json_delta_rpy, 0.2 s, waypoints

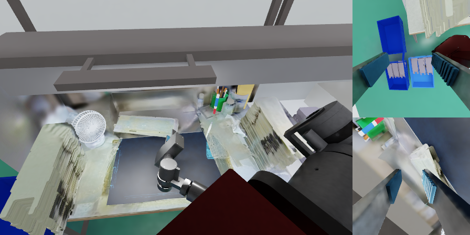R 459 -357 100, 71 -63 -31, 21 62 -76, 35. L 404 375 337, 29 -3 -96, -64 -75 -17, 74. Base. Head -39 45. Camera 39 -48 739, 55 -45 -71, -63 -78 0

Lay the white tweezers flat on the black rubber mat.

{"right": {"position": {"x": -39.4, "y": -81.3, "z": -8.4}, "rotation": {"roll": 24.3, "pitch": 1.3, "yaw": -27.4}, "grip": 0.46}, "left": {"position": {"x": 0.0, "y": -0.1, "z": 0.2}, "rotation": {"roll": 0.3, "pitch": -0.3, "yaw": -0.2}}, "base": {"forward": 0.0, "left": 0.0, "turn_left": -0.1}, "head": {"pan": 0.0, "tilt": -0.1}}
